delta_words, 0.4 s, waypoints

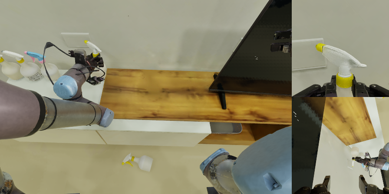R 378 280 367, -74 49 47, -53 0 -85, 55. L -247 570 600, 12 35 93, 99 3 -14, 29. Camera 1187, 2 85 53, 100 -2 0

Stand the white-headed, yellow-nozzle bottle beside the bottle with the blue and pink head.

R right 0 tipaway 0 close 1 L left 171 down 26 away 16 tipaway 9 ccw 21 close 29
